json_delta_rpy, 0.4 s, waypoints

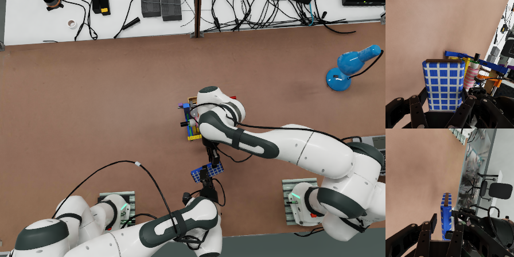R 211 -14 262, -75 -5 -66, -64 -18 75, 40. L 171 11 240, 71 -7 -70, 69 29 67, 74. Camera 237 72 1203, 14 -1 -99, -7 -100 0

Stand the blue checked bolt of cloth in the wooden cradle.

{"right": {"position": {"x": -3.3, "y": 3.6, "z": 2.0}, "rotation": {"roll": 0.4, "pitch": 0.0, "yaw": -0.6}, "grip": 0.45}, "left": {"position": {"x": 0.0, "y": 0.0, "z": -0.2}, "rotation": {"roll": -0.1, "pitch": 0.0, "yaw": 0.0}, "grip": 0.39}}
